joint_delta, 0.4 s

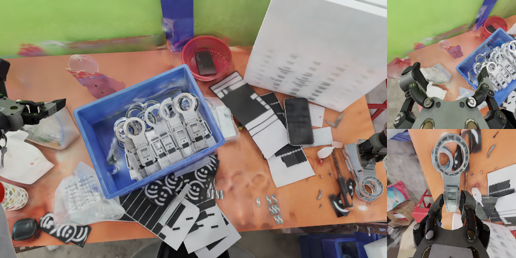R joints 16 -78 -116 -70 -93 22 -34, 356 -467 99, -20 -6 -98, 2 100 -7, 38. L joints 83 -84 -117 -116 62 -35 -70, 457 356 292, 78 -20 -60, -26 -96 -3, 121. Camera 198 13 851, 30 0 -95, 1 -100 0

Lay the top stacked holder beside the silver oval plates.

R591489549436677245397482
